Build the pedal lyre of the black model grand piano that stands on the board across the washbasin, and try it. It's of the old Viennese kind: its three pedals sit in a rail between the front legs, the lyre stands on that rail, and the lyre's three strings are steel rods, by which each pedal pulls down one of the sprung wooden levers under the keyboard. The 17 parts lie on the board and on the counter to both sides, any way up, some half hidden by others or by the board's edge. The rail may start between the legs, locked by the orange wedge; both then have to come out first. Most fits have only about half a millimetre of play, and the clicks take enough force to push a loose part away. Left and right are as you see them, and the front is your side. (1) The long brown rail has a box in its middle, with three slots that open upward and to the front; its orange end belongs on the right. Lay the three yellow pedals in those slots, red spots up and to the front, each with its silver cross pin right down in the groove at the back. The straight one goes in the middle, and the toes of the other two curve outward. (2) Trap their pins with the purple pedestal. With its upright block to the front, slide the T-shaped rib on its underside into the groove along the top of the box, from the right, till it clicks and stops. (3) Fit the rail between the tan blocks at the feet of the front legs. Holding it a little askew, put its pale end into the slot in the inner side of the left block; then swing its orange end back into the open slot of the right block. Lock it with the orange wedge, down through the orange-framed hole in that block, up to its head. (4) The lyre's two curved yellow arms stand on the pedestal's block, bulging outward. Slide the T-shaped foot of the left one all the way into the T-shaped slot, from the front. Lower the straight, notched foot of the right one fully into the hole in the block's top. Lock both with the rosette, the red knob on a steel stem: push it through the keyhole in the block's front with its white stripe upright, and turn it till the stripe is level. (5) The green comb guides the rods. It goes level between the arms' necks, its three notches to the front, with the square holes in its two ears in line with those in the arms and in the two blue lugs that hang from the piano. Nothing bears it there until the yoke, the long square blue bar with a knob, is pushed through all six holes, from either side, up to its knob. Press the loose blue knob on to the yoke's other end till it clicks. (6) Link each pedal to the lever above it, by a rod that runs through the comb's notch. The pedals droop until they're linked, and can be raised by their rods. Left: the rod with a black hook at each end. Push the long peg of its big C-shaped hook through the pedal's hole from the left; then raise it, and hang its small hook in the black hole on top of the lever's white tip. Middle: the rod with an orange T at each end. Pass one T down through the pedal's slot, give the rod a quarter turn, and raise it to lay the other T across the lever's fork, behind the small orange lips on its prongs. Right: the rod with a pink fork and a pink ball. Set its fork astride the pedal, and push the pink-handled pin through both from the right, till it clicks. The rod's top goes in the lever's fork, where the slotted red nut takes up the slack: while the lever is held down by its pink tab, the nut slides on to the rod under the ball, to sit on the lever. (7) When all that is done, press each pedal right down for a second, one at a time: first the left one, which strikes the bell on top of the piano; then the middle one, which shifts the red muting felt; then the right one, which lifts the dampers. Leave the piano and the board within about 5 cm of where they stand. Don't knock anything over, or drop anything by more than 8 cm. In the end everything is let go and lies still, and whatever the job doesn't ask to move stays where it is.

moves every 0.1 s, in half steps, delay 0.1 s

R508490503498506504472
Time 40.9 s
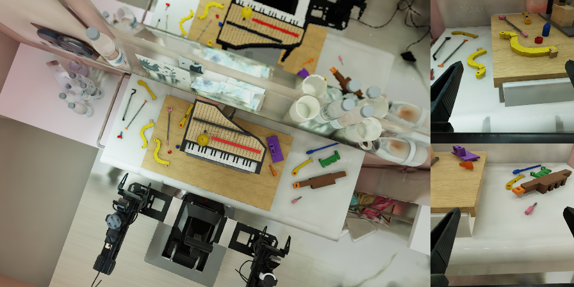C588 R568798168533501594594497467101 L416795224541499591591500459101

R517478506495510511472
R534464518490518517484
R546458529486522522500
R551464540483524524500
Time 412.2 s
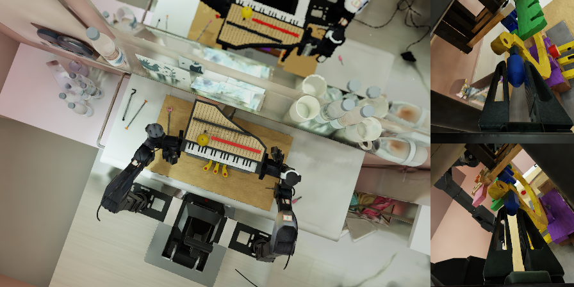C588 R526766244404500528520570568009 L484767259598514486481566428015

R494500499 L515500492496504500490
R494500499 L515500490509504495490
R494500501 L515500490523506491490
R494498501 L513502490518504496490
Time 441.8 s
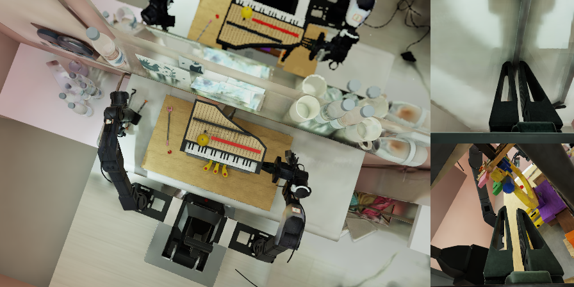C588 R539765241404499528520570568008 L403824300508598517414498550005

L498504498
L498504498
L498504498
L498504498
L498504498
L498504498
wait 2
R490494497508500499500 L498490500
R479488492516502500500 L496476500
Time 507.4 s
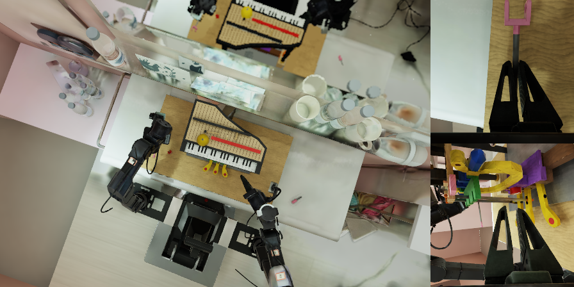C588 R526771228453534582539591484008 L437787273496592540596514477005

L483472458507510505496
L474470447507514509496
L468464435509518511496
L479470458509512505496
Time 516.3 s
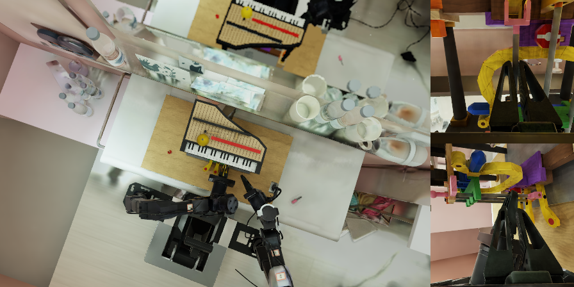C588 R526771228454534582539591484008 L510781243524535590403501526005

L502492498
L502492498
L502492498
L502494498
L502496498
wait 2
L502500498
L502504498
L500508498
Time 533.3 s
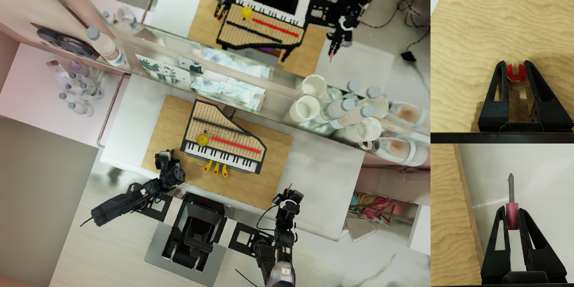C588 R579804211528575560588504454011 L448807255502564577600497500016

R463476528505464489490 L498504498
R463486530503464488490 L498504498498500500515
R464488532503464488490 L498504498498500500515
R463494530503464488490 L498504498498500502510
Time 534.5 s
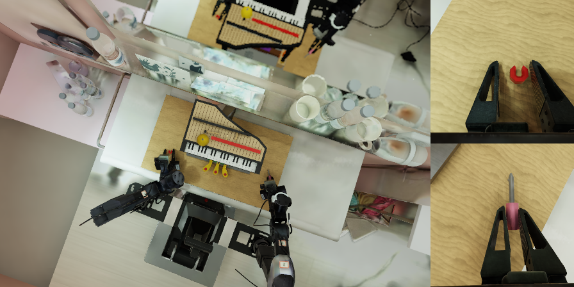C588 R558799227493567574592475531011 L447806255501549587600497500029

R460494521508466485490 L502504496524502499500
R458492519508466485490 L502502496520502500500
R458492519509466487490 L502504496516502500500
R456492519511466487490 L504502498508502499500
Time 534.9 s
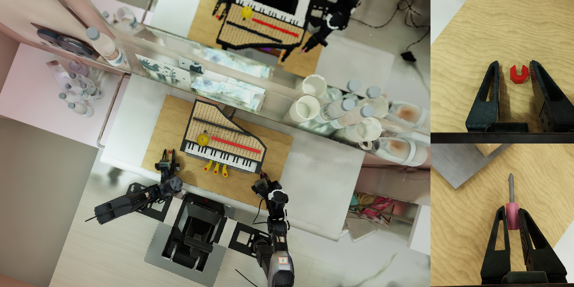C588 R551799230483565574578463551012 L447807255501535594600498499029

R456492517512466484490 L502502498
R455494515512466484490
R455492515513466486490
R455492513513466486490
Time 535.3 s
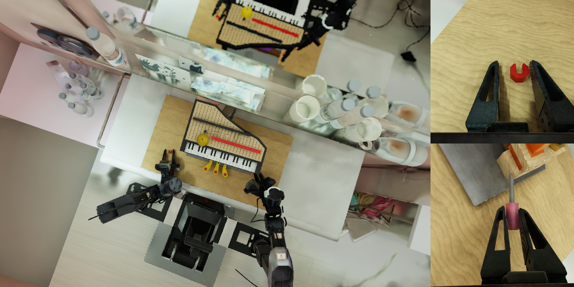C588 R544798233473562573561452563012 L447807255501534594600498499029

R457492513514468486490
R455494511514468486490
R455494509514466486490
R455494507516466486490
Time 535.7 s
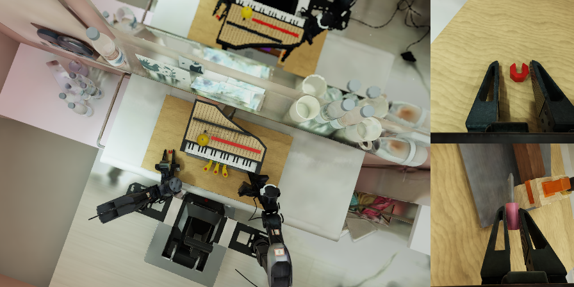C588 R535797235461559571537439570012 L447807255502534594600498499029

R459492509517470488490
R470494505509482493490
R478502505506490497490
R478504505506492497490
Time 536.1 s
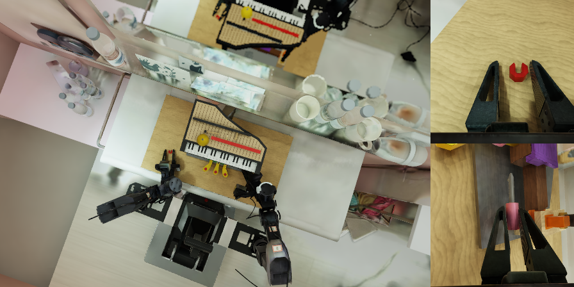C588 R530797237455556570523432569012 L447807255502534594600498499029

R478506503504492498490
R480508500502492498490
R486504502
R488506501
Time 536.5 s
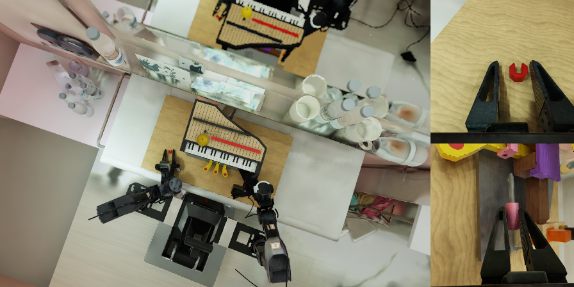C588 R527798237453555569519430569012 L447807255502534594600498499029

R488508501
R486508502
R490504501
R494500501
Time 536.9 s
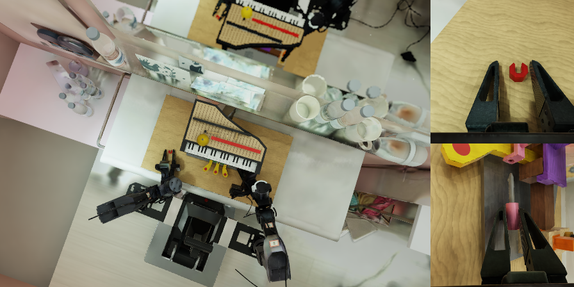C588 R526800237452555568518430569012 L447807255502534594600498499029

R496498500
R496496500
R496496500
R498496500
R498496500
R498496500
R498496500
R498496500
R498496500
R498496500
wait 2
L500500500500500500478
L500500500500500500478
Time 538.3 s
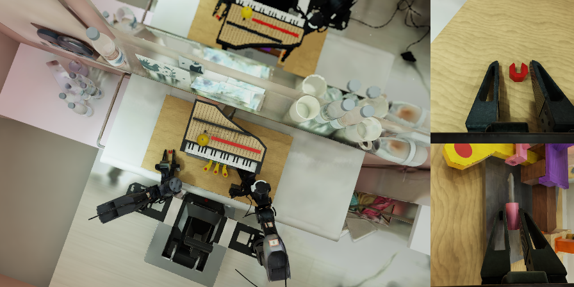C588 R525800238452555568518430569012 L447807255502534594600498499017

L500500500500500500490
L500500500500500500492
L500500500500500500492
L500500500500500500492
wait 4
L502490500
L502478500
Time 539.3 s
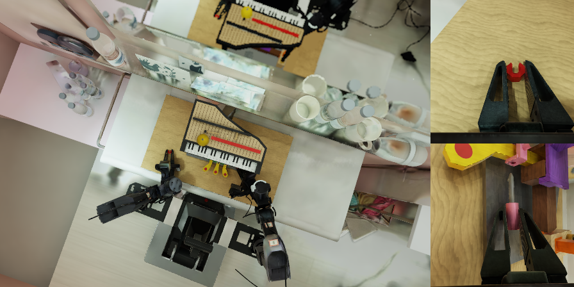C588 R525800238452555568518430569012 L447807255502535594600498499016

L510462499500504498490
L520452498500506498490
L545458493500516496490
L567470488498526496490
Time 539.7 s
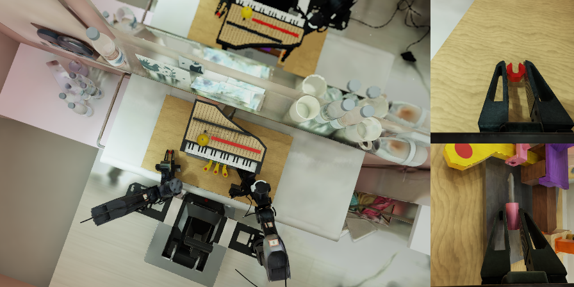C588 R525800238452555568518430569012 L450801254505535593600498495016

L549486490498520498490
L549486488500520500490
L560486483500526500490
L555488486500522498490
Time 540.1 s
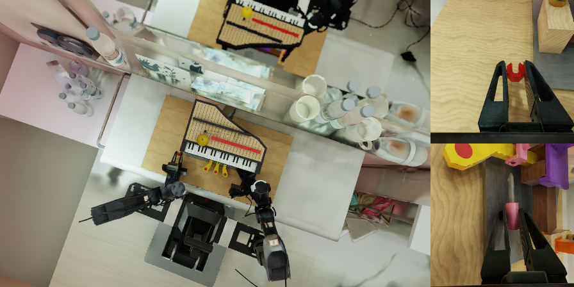C588 R525800238452555568518430569012 L461797252521536591598498478016

L554486484500522498490
L564484476500526498490
L556484479500522498490
L554486478500524500490
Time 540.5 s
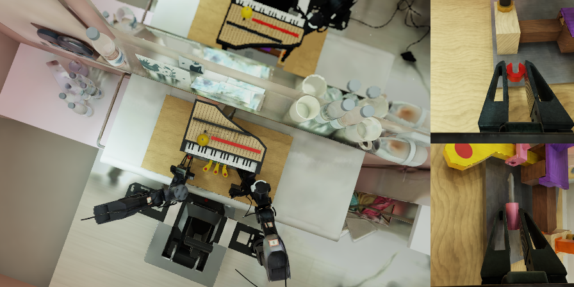C588 R525800238452555568518430569012 L472794248536536586593497462016

L561486473502528500490
L548488478502520498490
L550494476498522498490
L561494467498532500490
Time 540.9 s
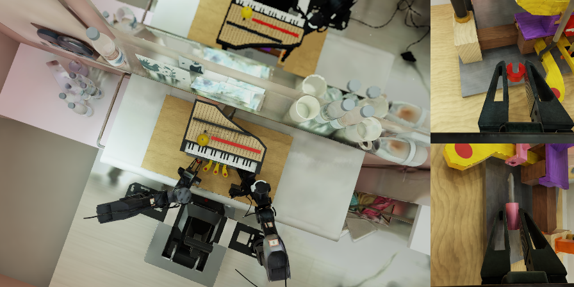C588 R525800238452555568518430569012 L483791243551535579585497447016

L542496477498520502490
L540496477498520500490
L547496470500526500490
L537498475500520500490
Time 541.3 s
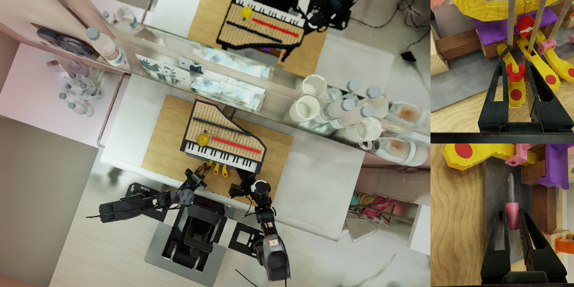C588 R525800238452555568518430569012 L493790237566536566572497431016

L532496480500516500490
L530496480500516500490
L528498479500516500490
L522498483500512500490
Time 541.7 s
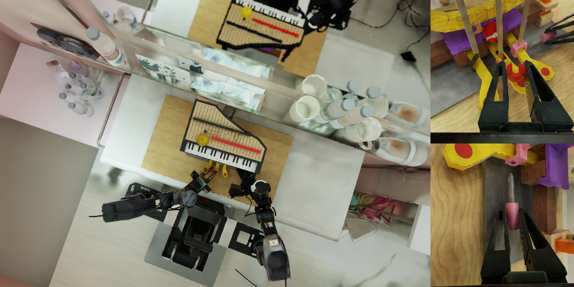C588 R525800238452555568518430569012 L498790234572536559564497424016

L519496488500510500490
L511498493500506500490
L509500493500506500490
L511502491500506500490
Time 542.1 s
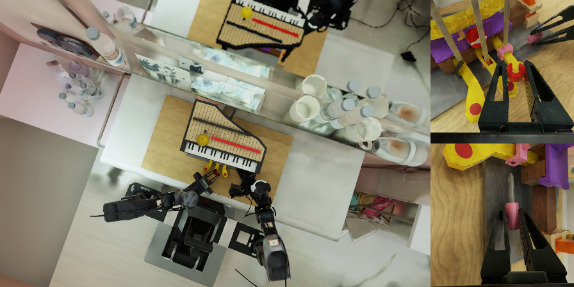C588 R525800238452555568518430569012 L501789231576536555560497420016

L513500488500506500490
L515498488500508500490
L511498493500506500490
L506500497
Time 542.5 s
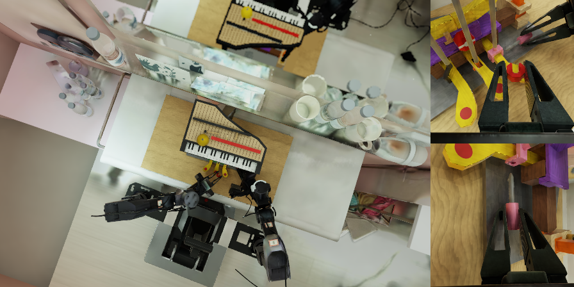C588 R525800238452555568518430569012 L503788229578536551556496417016

hold
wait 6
R496500500
R492496501
R492496501
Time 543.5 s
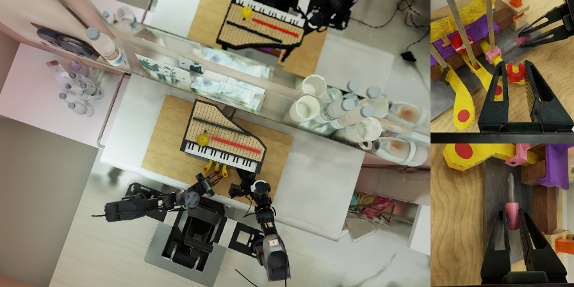C588 R525800237452555568518430569012 L504788229578536551555496417016

R492494501
R496498500
hold
hold
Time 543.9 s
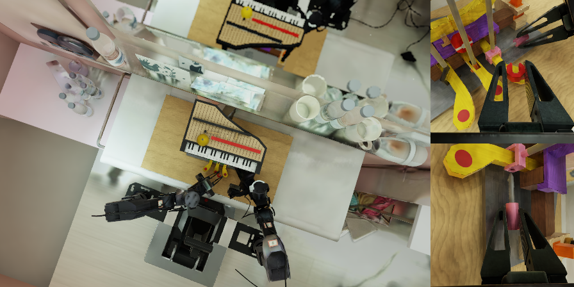C588 R524799238452555568518430569012 L504788229578536551555496417016

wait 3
R498498502
R496498502
R494500503
R494504503
R494504503
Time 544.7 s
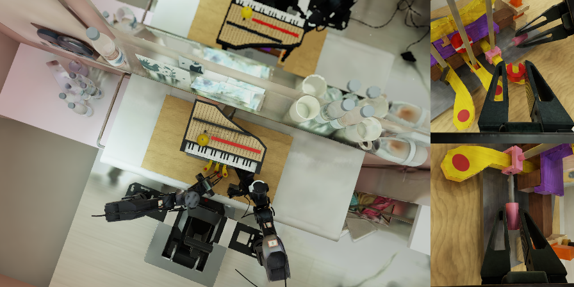C588 R523799238452555569519430569012 L504788229578536551555496417016

R494504503
R492502503
R492502501
R490502501
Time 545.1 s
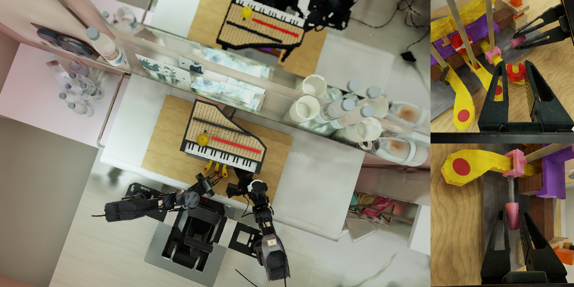C588 R522799238452555568519430569012 L504788229578536551555496417016

R490502503
R488502503
R487502506
R482502504
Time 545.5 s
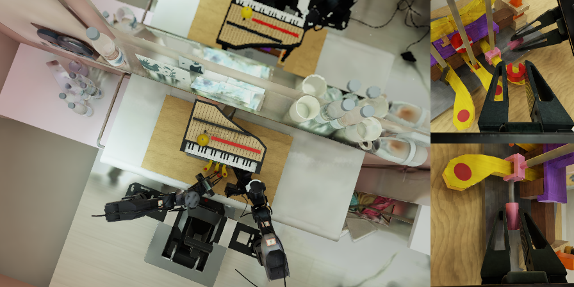C588 R520799239453556568519430569012 L504788229578536551555496417016

R483500506
R481500506
R481500506
R488500503
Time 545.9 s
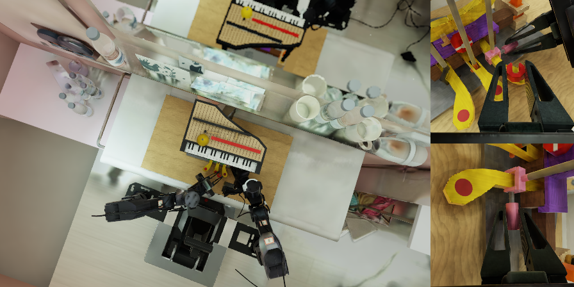C588 R518799239453556568519430569012 L504788229578536551555496417016

R488502503
R484502504
R484500504
R500500500500500500490
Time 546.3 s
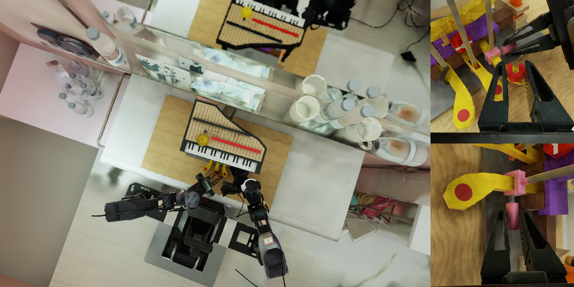C588 R517799240454556569519431569012 L504788229578536551555496417016

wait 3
R498498498
R494496497500500502490
R489494495
R485494494502498504490
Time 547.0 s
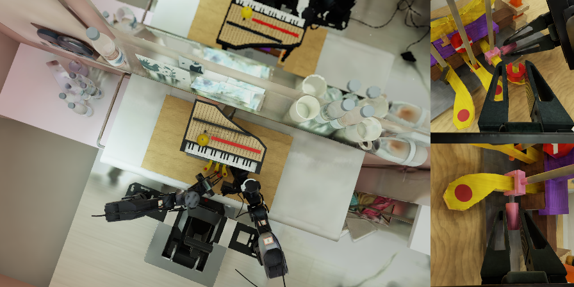C588 R517799240455556569520431570012 L504788229578536551555496417016

R483496494
R479494496
R484496498
R482498498
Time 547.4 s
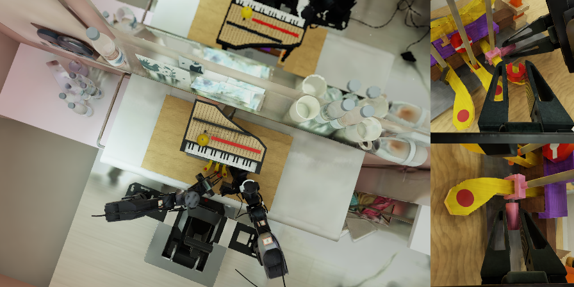C588 R516799239455555570521431569012 L504788229578536551555496417016

R478496501
R478496501
R478498501
R476496501
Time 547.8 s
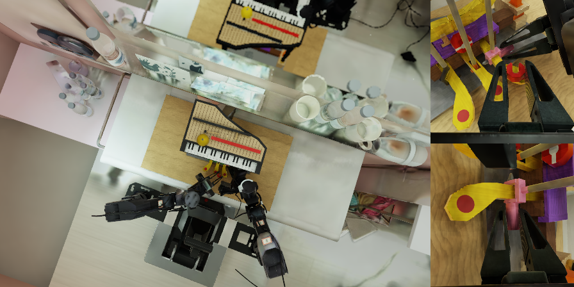C588 R515799240455556570522431569012 L504788229578536551555496417016

R476496501502494502490
R476496501502494502490
R476496501502494504490
R476496501502494504490
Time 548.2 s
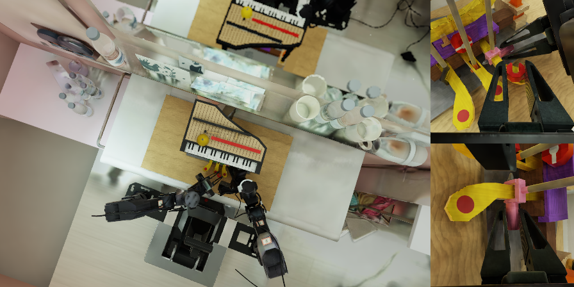C588 R515799240456556570522431569012 L504788229578536551555496417016

R500500500500500500490
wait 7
R500500500500500500514
R500500500500500500509 L500502500
R502500500500500500506
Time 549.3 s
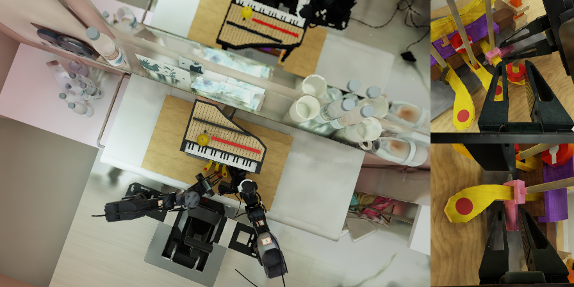C588 R515799240456556570522431569017 L504788229578536551555496417016

R504502500
R506500497
R506500497
R511498491
R516494486
R523482475
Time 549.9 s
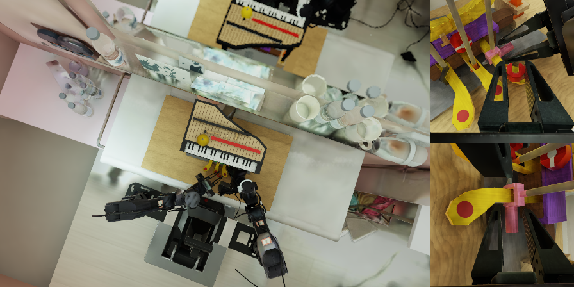C588 R515798239454555570522431569021 L504789229578536551555497417016

R529474468498504500500
R527464475495512511480
R522456483494516521480
R517458494493520525493
